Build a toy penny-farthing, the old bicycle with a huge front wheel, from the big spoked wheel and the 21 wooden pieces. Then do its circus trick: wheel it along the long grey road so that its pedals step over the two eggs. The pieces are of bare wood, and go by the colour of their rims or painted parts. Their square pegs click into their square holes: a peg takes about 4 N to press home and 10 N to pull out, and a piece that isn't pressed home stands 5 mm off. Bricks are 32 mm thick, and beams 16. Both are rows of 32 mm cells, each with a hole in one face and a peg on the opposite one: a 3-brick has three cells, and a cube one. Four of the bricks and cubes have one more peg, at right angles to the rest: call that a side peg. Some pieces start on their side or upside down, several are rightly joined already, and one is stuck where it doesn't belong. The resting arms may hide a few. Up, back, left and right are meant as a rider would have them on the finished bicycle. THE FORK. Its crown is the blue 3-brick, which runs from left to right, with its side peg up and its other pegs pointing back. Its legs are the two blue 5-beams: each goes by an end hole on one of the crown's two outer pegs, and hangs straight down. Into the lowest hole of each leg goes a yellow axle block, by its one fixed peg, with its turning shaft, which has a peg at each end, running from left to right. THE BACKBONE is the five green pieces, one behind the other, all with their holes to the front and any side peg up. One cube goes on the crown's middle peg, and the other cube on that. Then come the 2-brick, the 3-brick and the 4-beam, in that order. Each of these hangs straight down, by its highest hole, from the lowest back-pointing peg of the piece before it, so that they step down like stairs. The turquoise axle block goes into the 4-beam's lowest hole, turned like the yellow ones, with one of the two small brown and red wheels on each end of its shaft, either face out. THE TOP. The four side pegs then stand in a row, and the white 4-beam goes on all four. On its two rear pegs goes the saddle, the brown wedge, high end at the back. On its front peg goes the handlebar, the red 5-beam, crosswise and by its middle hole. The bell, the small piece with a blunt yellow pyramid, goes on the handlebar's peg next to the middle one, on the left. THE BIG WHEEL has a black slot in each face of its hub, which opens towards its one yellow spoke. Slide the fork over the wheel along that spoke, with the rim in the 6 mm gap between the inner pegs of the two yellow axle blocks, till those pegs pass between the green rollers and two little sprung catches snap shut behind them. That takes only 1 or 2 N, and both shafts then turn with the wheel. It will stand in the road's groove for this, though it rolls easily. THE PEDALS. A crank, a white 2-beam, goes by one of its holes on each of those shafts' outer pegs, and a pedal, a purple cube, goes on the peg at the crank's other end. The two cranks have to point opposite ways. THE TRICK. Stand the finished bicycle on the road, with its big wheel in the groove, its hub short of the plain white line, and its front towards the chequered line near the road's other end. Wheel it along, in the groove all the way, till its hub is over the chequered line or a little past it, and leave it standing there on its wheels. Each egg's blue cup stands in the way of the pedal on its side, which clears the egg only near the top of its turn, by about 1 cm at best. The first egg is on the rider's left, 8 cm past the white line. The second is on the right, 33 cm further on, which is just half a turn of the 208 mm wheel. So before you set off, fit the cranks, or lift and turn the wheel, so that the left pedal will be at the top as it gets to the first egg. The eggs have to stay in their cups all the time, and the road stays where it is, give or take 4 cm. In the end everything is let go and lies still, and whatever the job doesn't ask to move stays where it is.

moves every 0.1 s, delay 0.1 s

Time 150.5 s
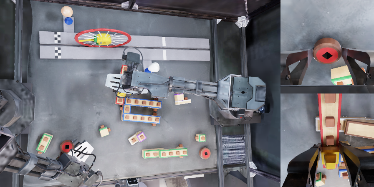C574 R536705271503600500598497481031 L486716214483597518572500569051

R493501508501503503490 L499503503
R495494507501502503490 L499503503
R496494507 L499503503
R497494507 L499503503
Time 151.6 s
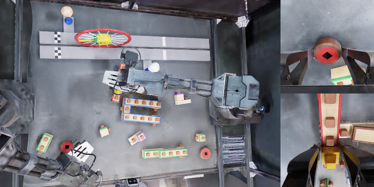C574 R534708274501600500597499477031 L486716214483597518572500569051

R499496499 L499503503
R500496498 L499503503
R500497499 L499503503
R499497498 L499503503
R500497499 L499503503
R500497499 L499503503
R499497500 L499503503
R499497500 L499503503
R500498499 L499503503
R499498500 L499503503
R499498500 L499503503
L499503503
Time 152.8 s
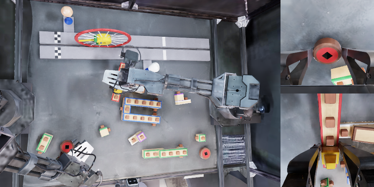C574 R534708274501600500597499477031 L486716214483597518572500569051

L499503503
R499500498 L499503503
R498501498499500500490 L499503503
R498501497 L499503503
R499502498 L499503503
R501504498 L499503503
R501504498 L499503503
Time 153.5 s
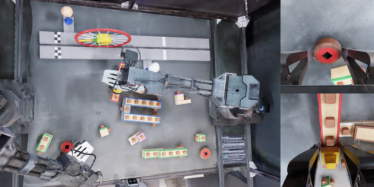C574 R533707274500600500597500476031 L486716214483597518572500569051

R501506498 L499503503
R501508498 L499503503
R502509498 L499503503
R502510498 L499503503
R503510499 L499503503
R504510498 L499503503
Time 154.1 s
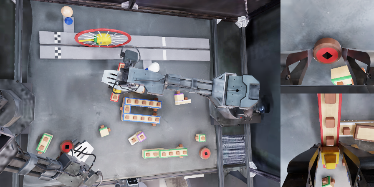C574 R533707274499600500597501476031 L486716214483597518572500569051

R504510498 L499503503
R504509498 L499503503
R504508498 L499503503
R504508498 L499503503
R503507499 L499503503
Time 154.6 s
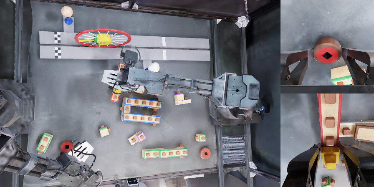C574 R533707274499600500597501476031 L486716214483597518572500569051

R502506499 L499503503
R501506499 L499503503
R501505499 L499503503
R500502499 L499503503
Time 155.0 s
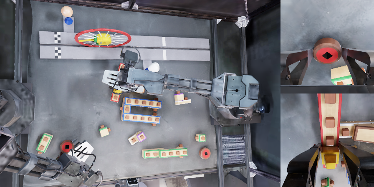C574 R533709274500600499597500476031 L486716214483597518572500569051

L499503503
L499503503
L499503503
L499503503
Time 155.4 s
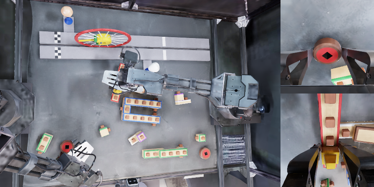C574 R534709274501600499597499476031 L486716214483597518572500569051

L499503503
R500505499 L499503503
R502511499499500499490 L499503503
R504515499 L499503503
R505517498499500497490 L499503503
R506516499499500497490 L499503503
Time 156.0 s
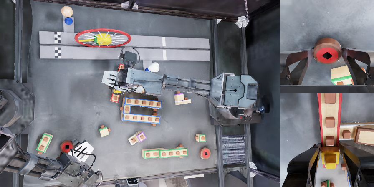C574 R534711273500600499597499476031 L486716214483597518572500569051

R505512499 L499503503
R505512499 L499503503
R505512499 L499503503
R502502500500500499490 L499503503
R499491501500500501490 L499503503
R500493501 L499503503
R500494501 L499503503
R500494501 L499503503
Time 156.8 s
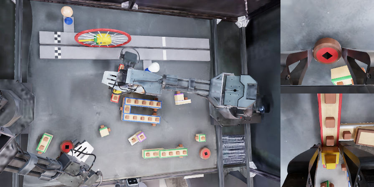C574 R534711273501600499597499476031 L486716214483597518572500569051

R500494501 L499503503
R499494501 L499503503
R499494501 L499503503
R499494501 L499503503
R499494502 L499503503
R499495502 L499503503
R498495501 L499503503
R498496501 L499503503
R499498501 L499503503
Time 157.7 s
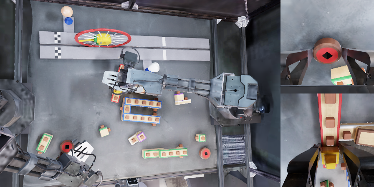C574 R534711273501600499597499476031 L486716214483597518572500569051

R499498501 L499503503
L499503503
L499503503
L499503503
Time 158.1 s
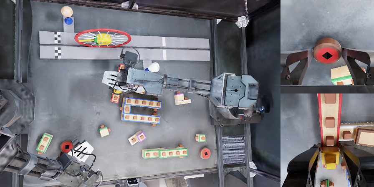C574 R534710273500600499597499476031 L486716214483597518572500569051

L499503503
R500503500 L499491503
R500506500 L499480503
R500505500500500499514 L515474497499512500490
R501504500500500499513 L534471489496524498490
R502505500500500499510 L546480485496532497490
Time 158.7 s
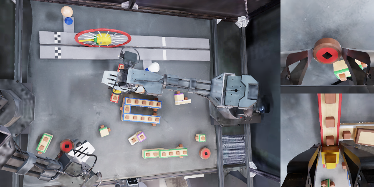C574 R533710273499600499597500477036 L487711215482596520579501562051

R502506500 L551490484496534497490
R503494500 L552497484498535498490
R503481500 L552498484499535498490
R517466498500495499508 L551499485500534498490
